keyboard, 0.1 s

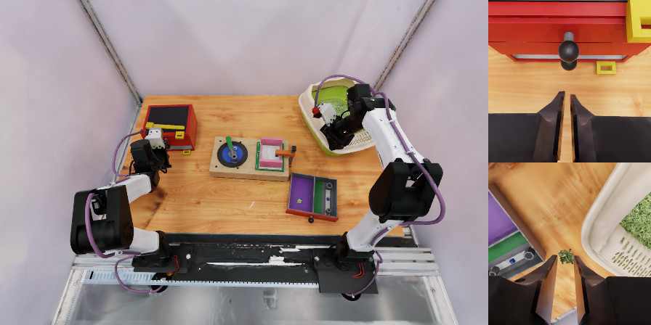R 312 699 481, -26 92 29, 62 -7 78, 18. L -329 783 493, -2 50 86, 100 0 2, 7. Camera 854, -1 86 50, 100 2 0

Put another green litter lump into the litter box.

R> d11 r3 w22 i1 e6 x18
